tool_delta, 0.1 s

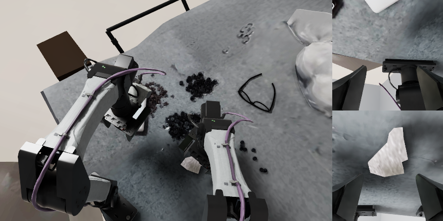R 102 772 176, 2 100 3, 77 1 -63, 87. L -146 683 255, 0 100 -3, 84 -2 -54, 82. Camera 814, 0 90 43, 100 0 0

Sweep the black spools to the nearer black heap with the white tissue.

R490501508498495501500 L494498490500500502501
